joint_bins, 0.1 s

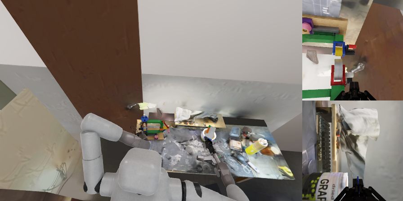R joints -51 73 13 -85 -31 -18 -44, 428 -479 149, 96 28 0, 0 0 100, 2. L joints -137 7 125 -124 -5 34 -63, 391 61 220, 64 20 -74, -26 96 3, 0. Camera -102 -39 1193, 65 4 -76, 8 -100 2

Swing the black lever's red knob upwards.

120 125 142 123 128 125 134 0 128 128 128 128 128 128 128 0
